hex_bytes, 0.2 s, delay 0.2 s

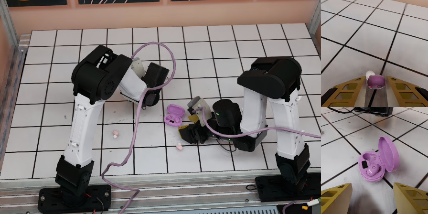R 86 1097 925, -73 42 54, 60 0 80, 54. L -92 1081 1088, -34 49 80, 91 -5 42, 20. Camera 1124, 0 74 67, 100 0 0

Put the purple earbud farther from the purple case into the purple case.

8008008008008008006C3800800800800800800D84
